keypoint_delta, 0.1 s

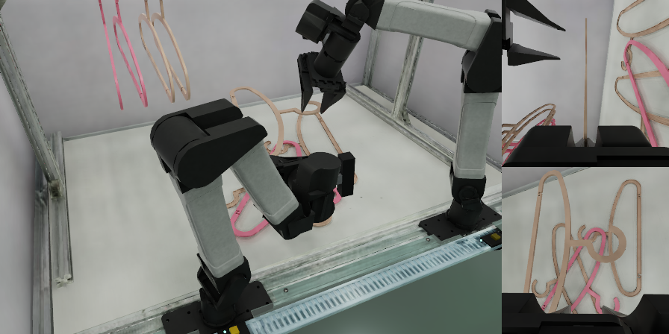R 145 409 815, -25 87 43, 96 18 19, 46. L 39 472 695, -21 3 98, 10 99 -1, 3. Camera 629, 0 58 82, 100 0 0

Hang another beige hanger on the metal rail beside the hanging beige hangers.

R530501478508494523519500500 L478474496498475502487488496
